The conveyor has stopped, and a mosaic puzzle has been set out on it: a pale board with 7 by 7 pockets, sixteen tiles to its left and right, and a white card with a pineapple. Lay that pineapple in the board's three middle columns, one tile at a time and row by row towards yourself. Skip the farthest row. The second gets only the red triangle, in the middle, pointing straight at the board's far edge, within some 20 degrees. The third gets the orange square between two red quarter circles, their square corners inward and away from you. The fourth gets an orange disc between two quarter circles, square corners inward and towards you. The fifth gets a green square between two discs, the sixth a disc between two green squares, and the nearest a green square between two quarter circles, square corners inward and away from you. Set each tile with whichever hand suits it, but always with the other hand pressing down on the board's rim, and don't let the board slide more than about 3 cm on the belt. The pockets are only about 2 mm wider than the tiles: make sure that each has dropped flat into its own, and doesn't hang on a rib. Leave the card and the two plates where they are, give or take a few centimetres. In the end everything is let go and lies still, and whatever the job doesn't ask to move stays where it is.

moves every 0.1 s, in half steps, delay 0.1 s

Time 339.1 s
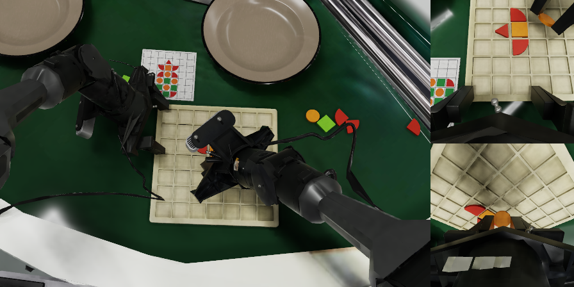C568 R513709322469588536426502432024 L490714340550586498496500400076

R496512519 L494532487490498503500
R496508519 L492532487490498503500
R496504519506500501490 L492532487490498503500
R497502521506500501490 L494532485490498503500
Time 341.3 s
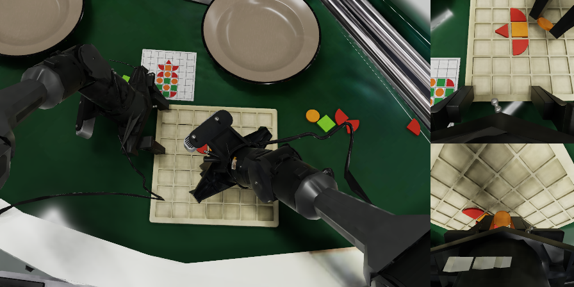C568 R513711322470589534427501432024 L490714340550586498496500400076

R496504519506500501490 L494532485490498503500
R496504519506500501490 L494532487491498505500
R496504519506500501490 L494532485491498505500
R496502519508500501490 L494532485490498503500
R496502519508500501490 L492532487490498503500
R496504519506500503490 L492532487491498505500
R496504519506500503490 L494532485490498503500
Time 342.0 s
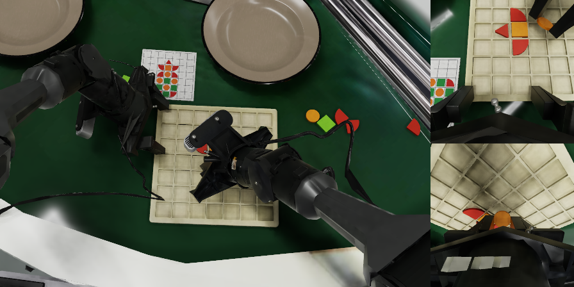C568 R513711322470589534427501432024 L490714340550586498496500400076

R497502521508500501490 L494532485490498503500
R499504520508502501490 L492532487491498505500
R499504520508502501490 L494532487491498505500
R499510520504502501490 L494532485490498503500
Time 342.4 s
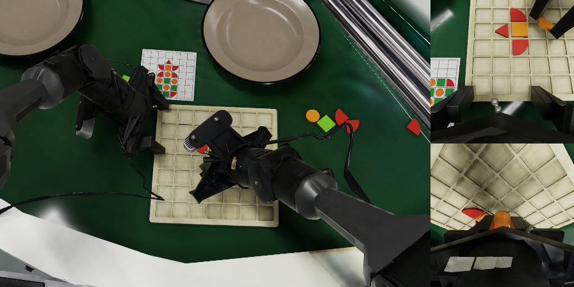C568 R512711322470589534427501432024 L490714340550586498496500400076

R499516520502502500490 L492532487490498503500
R501522520500502498490 L492532487491498505500
R503522520498502498490 L494532485490500503500
R501518522 L494532485490498503500
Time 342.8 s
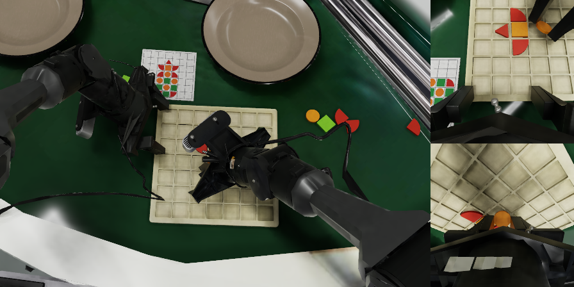C568 R512713322471590531427500432024 L490714340550586498496500400076

R501514524 L494532485490498503500
R503518520502502500490 L494532485491498505500
R506522513 L494532485491500505500
R509520509502502498490 L494532487490498503500
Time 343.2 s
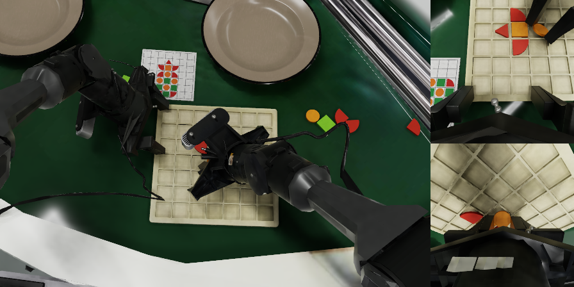C568 R512714323471591530427499432024 L490714340550586498496500400076

R511518505 L492532487490498503500
R514518502 L492532487490498503500
R516518500499502496490 L494532485491498505500
R518518498 L494532485491498505500
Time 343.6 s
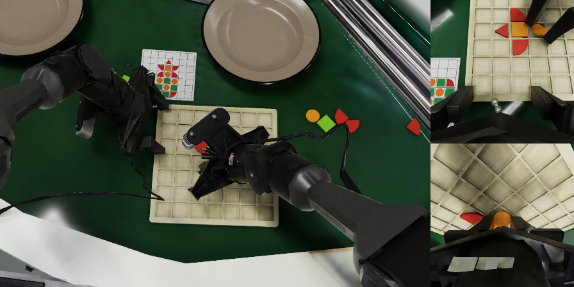C568 R512714323471591530426499432024 L490714340550586498496500400076

R521518493 L494532487490498503500
R520522485 L492532487490498503500
R519524477497500494490 L492532487491498505500
R515522480497500494490 L494532485491498505500
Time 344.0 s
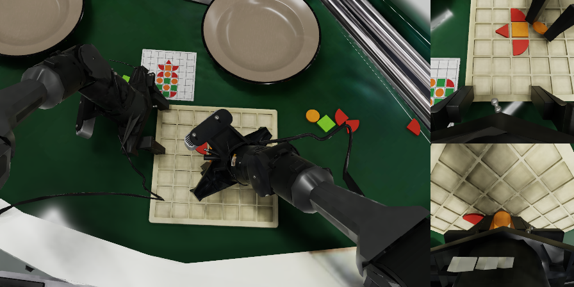C568 R513714323471591531426500433024 L490714340550586498496500400076

R512520484495500495490 L494532487490498503500
R519524493495502495490 L492532487490498503500
R526526499495504495490 L492532487491498505500
R524526501495504495490 L492532487491498505500
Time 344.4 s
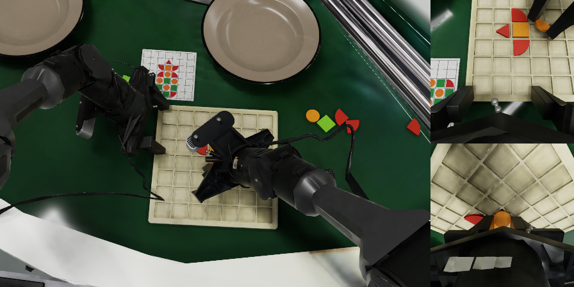C568 R514713322472591531426500433024 L490714340550586498496500400076

R522524501497504496490 L492532487490498503500
R520524501 L492532487490498503500
R516520502 L492532487491498505500
R511518505500502498490 L492532485491498505500
R507516505 L492532487490498503500
R501514508502500498490 L492532487490498503500
R501514508 L492532487491498505500
R501514508 L492532487491498505500
R501514508 L492532485490498503500
R501514508 L492532487490498503500
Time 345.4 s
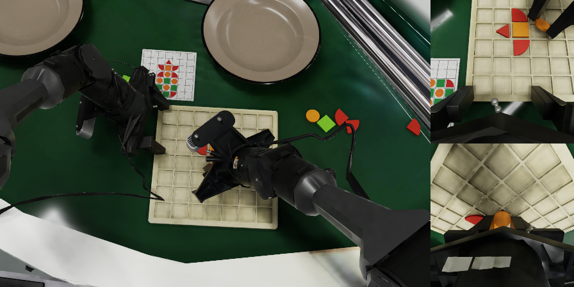C568 R514713322472591531425500433024 L490714340550586498496500400076

R501514508 L492532487491498505500
R501512508 L492532485491498505500
R503512508 L492532487490498503500
R504510503 L492532487490498503500
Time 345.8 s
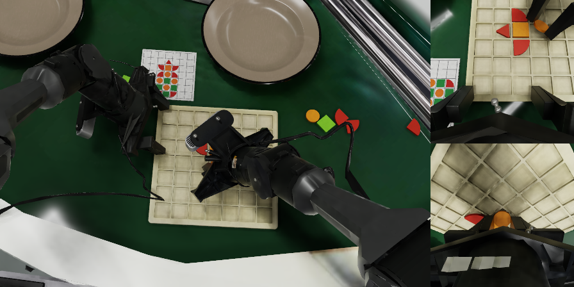C568 R514714323472591531426500433024 L490714340550586498496500400076

R506508503 L492532485491498505500
R506508503 L492532485491498505500
R506506503 L492532487490498503500
R506506503 L492532487490498503500
R506508503 L492532485491498505500
R506508503 L492532487491498505500
R506508503 L492532487490498503500
R506506503 L492532487490498503500
R506506503 L492532485491498505500
R506506503 L492532485491498505500
R504506501500500500514 L492532487490498503500
R504506501498502500509 L492532487490498503500
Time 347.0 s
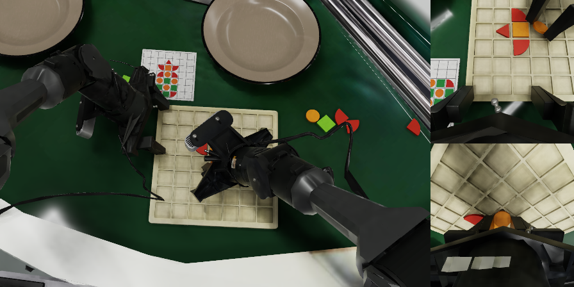C568 R514714323472591531426500433025 L490714340550586498496500400076

R502490502502500502505 L492532485491498505500
R498474498504498503500 L492532485491498505500
R491464505509498505500 L492532487490498503500
R484456514511498507500 L492532487490498503500
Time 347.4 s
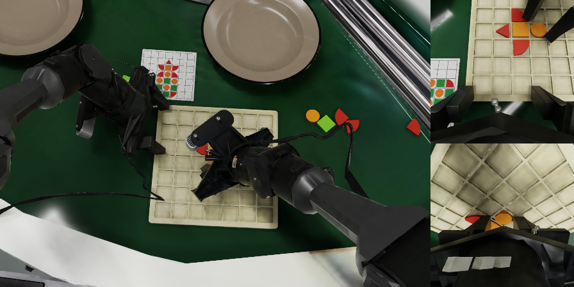C568 R514714323472591532426501433033 L490714340550586498496500400076

R482462517509498507500 L492532487491498505500
R480468517509498507500 L492532485491498505500
R483478512507500505478 L492532487490498503500
R485488510504498503478 L492532487490498503500
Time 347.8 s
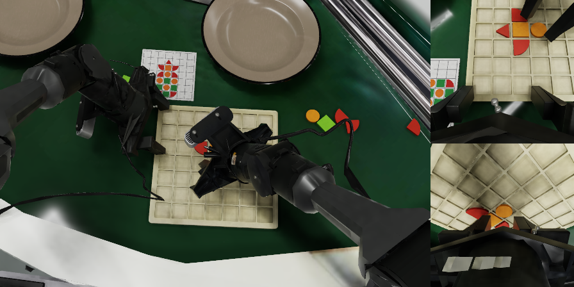C568 R513712324471590533426501433027 L490714340550586498496500400076

R487502508500500502479 L492532485491498505500
R489512506498500500488 L492532485491498505500
R494516499498500498500 L492532487490498503500
R501520490496500497500 L492532487490498503500
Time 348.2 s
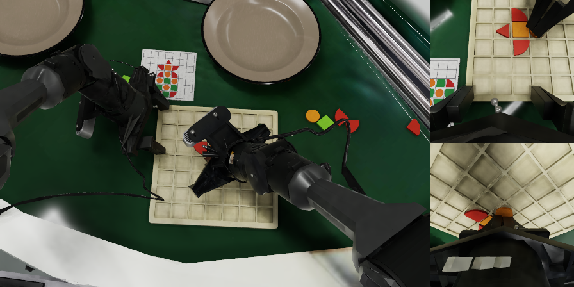C568 R513714325472590532426501433000 L490714340550586498496500400076

R513520490494502497500 L492532485491498505500
R523520491494504497500 L492532487491498505500
R525518491494504497500 L492532487490498503500
R529516492496504497500 L492532487490498503500
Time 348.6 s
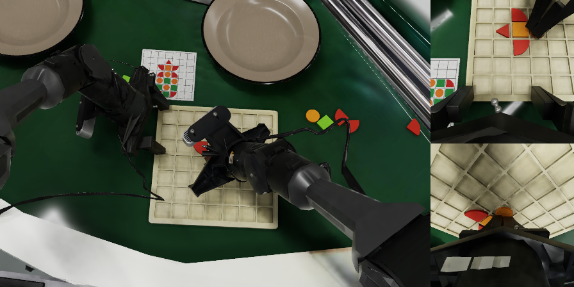C568 R513714325472590532425501433000 L490714340550586498496500400076

R529518490493504495500 L492532487491498505500
R529522488493504495500 L492532487491498505500
R515522474493498493500 L492532487490498503500
R500524458493492493500 L492532487490498503500
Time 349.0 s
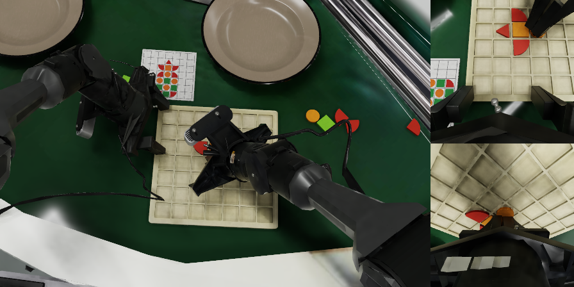C568 R513714325472590533425500434000 L490714340550586498496500400076

R500522454491490493500 L492532487491498505500
R502520451491490493500 L492532487491498505500
R506522453489492491500 L492532485490498503500
R508526457489494491500 L492532487490498503500
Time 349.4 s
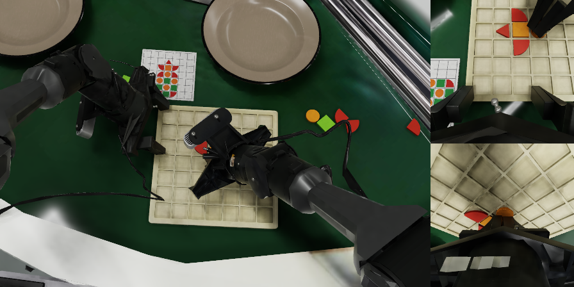C568 R513714324471590534426501433000 L490714340550586498496500400076

R507522461489496493500 L492532487491498505500
R505518465489496495500 L492532485491498505500
R506500469494496497500 L492532487490498503500
R507482475498496500500 L492532487490498503500
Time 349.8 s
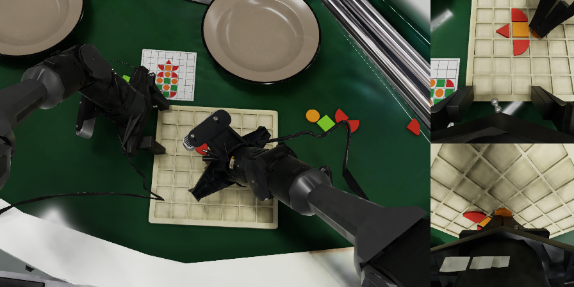C568 R513714324471590534426502433000 L490714340550586498496500400076

R507470477500498502500 L492532485491498505500
R502456484505498505500 L492532485491498505500
R497450492509498507500 L492532487490498503500
R494452497509498507500 L492532487490498503500
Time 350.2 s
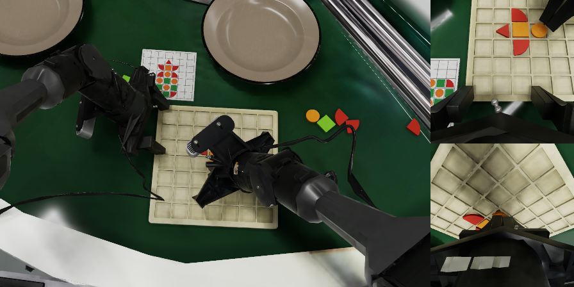C568 R514711320471590533427501432000 L490714340550586498496500400076

R496466499507498505500 L492532487491498505500
R496478499504500503500 L492532487491498505500
R496482499 L492532487490498503500
R496484499 L492532487490498503500
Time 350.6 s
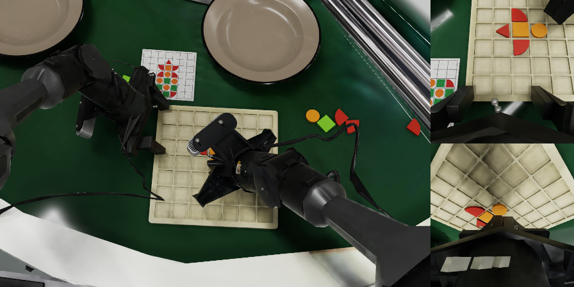C568 R514708320470589534427502432000 L490714340550586498496500400076

R496484497 L492532485491498505500
R494484497 L492532487491498505500
R494484499 L492532487490498503500
R494484499 L492532487490498503500
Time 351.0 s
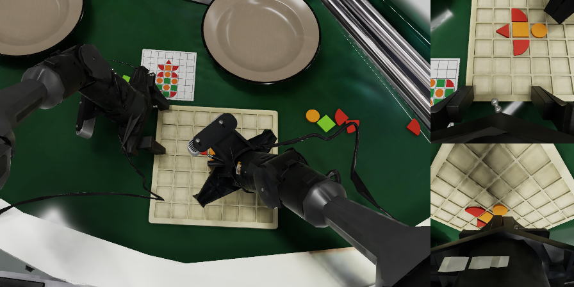C568 R514708320470589535427502432000 L490714340550586498496500400076

R494484499 L492532487491498505500
R494484499 L492532485491498505500
R494484499 L492532487490498503500
R494484499 L492532487491498505500
R496488499 L492532485491498505500
R498492500 L492532485490498503500
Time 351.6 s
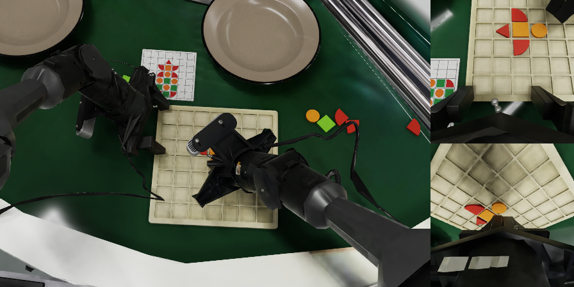C568 R513707320469588535427502432000 L490714340550586498496500400076

L492532487490498503500
L492532485491498505500
L492532485491498505500
R529494508499500496514 L492532487490498503500
R558490514499500490507 L492532487490498503500
R577490520498500486500 L492532487491498505500
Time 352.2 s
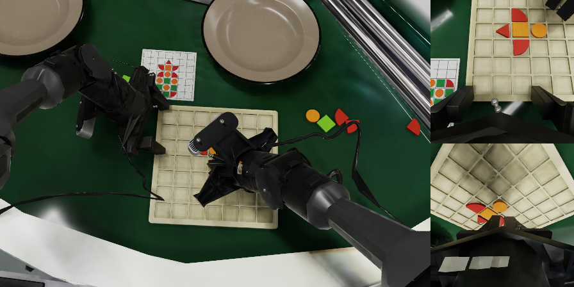C568 R515706320470588535427502432006 L490714340550586498496500400076

R584490521498500486500 L492532487491498505500
R587492521496498484500 L492532485490498503500
R586492521496498484505 L492532485490498503500
R586492521496498484508 L492532487491498505500
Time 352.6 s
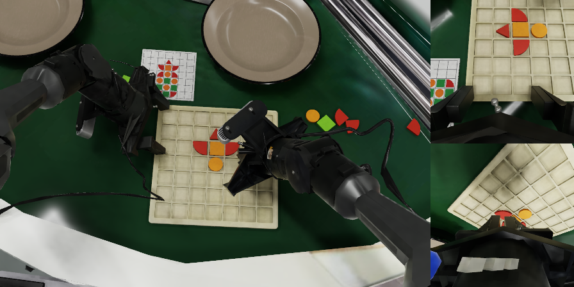C568 R528704324476591534427506432006 L490714340550586498496500400076

R586490525496498484507 L492532487491498505500
R582488525496498486500 L492532487490498503500
R582488525494498487505 L492532487490498503500
R584488525494498487505 L492532485491498505500
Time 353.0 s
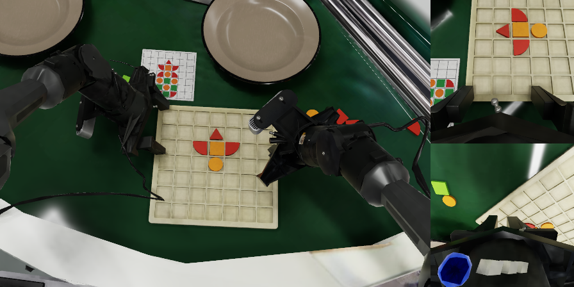C568 R542702327483593532427510432014 L490714340550586498496500400076

R582490523494500487500 L492532487491498505500
R584494523492500487505 L492532487491498505500
R586498521490498487505 L492532487490498503500
R585502519488498487500 L492532487490498503500
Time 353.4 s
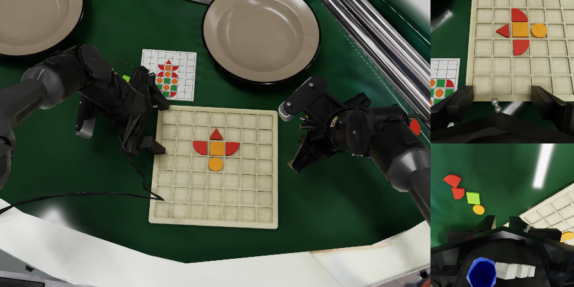C568 R555700331489595530427513433020 L490714340550586498496500400076

R585504519486498488505 L492532487491498505500
R585504519487498490505 L492532487491498505500
R585504517487496490500 L492532487490498503500
R585504517485496490505 L492532487490498503500
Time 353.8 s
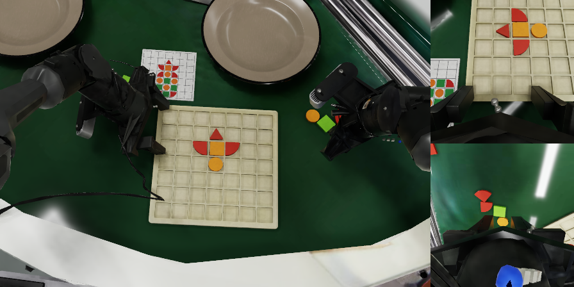C568 R569699335495596526428515432026 L490714340550586498496500400076

R585506515485496490505 L492532485491498505500
R582506513485496492500 L492532487491498505500
R584506513485494492505 L492532487490498503500
R584506513485494494505 L492532487490498503500
